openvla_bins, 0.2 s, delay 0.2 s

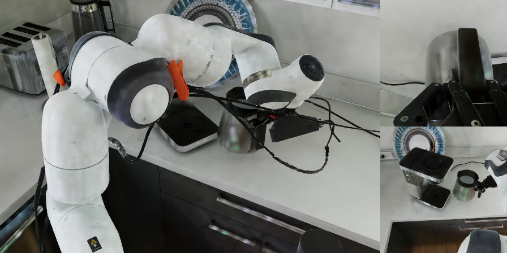R 204 -3 1183, -20 38 90, -93 23 -30, 30. Camera 909, 0 -78 -63

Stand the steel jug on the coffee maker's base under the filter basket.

118 124 131 132 130 126 0
